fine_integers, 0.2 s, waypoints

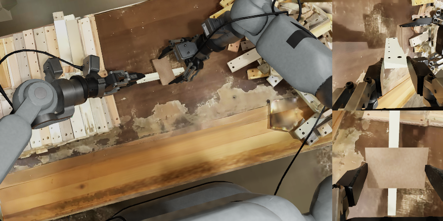R 426 -73 79, -7 70 -71, 99 13 3, 75. L 414 4 114, 8 -78 -62, 6 -62 78, 30. Camera 136 4 1257, 15 -4 -99, -26 -96 0
42561,-7332,7895,-16224,-18753,-7003,7505,41376,436,11400,22387,1169,596,2996

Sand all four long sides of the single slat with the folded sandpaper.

42696,-10073,5374,-16377,-18672,-6802,3464,41376,436,11400,22387,1169,596,0
